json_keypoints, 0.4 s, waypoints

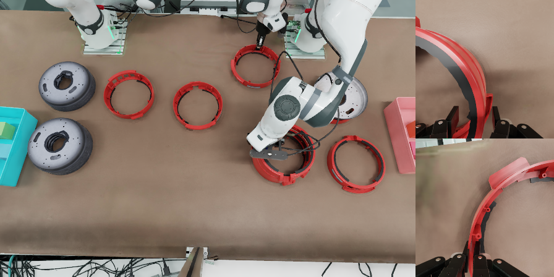R 43 269 34, 5 -2 -100, 98 -19 5, 8. L 584 235 119, -1 1 -100, -10 -99 -1, 48. Camera 881 24 1056, -33 0 -95, -1 100 0
{"right": {"points": [36.9, 271.1, 154.3, 29.3, 271.7, 33.7, 56.5, 266.4, 35.2]}, "left": {"points": [585.4, 233.6, 238.7, 581.0, 200.6, 118.4, 587.9, 268.7, 118.9]}}

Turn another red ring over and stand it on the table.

{"right": {"points": [37.7, 271.3, 150.7, 16.2, 275.5, 29.4, 71.2, 264.7, 32.3]}, "left": {"points": [588.1, 229.8, 233.8, 586.9, 220.9, 113.7, 588.7, 240.8, 113.9]}}
